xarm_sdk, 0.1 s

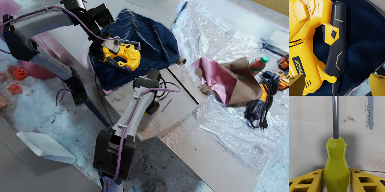R 308 -37 112, 10 2 -99, 27 -96 1, 26. L 244 290 221, 24 -4 -97, -77 -62 -17, 72. Camera 164 -263 776, 21 40 -89, 89 -46 0
right.set_servo_cartesian([307.7, -37.3, 111.8, 179.3, -5.8, 15.6])
right.set_gripper_position(240)
left.set_servo_cartesian([244.3, 289.6, 221.1, -170.2, -10.5, -53.1])
left.set_gripper_position(655)

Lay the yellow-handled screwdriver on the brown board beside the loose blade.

right.set_servo_cartesian([305.1, -32.7, 106.6, 179.7, -8.3, 13.6])
right.set_gripper_position(147)
left.set_servo_cartesian([244.2, 289.6, 221.2, -170.1, -10.6, -53.2])
left.set_gripper_position(662)
